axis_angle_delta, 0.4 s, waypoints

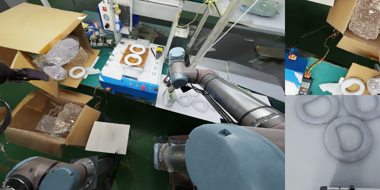R 461 -350 160, -2 -32 -95, -100 7 0, 29. L 368 358 424, 49 -2 -87, 1 100 -2, 88. Camera 73 -1 760, 48 -13 -87, -13 -99 8

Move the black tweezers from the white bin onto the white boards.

right position: -0.1 -0.5 -0.8; rotation: -1.00 0.05 0.00 1.3; gripper: 2.9
